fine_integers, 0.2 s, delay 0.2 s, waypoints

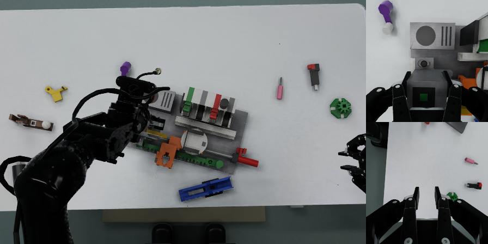R 310 -363 184, 22 26 -94, 95 15 26, 31. L 439 131 109, 25 -7 -97, -26 -97 0, 55. Camera 186 27 1243, 21 0 -98, -1 -100 0
31037,-36303,18352,19769,23793,5343,3087,43856,13106,10894,30538,-4052,3949,5523

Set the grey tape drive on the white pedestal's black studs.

31022,-36284,18347,19772,23787,5335,3132,43983,13687,10896,30546,-4088,3951,1482
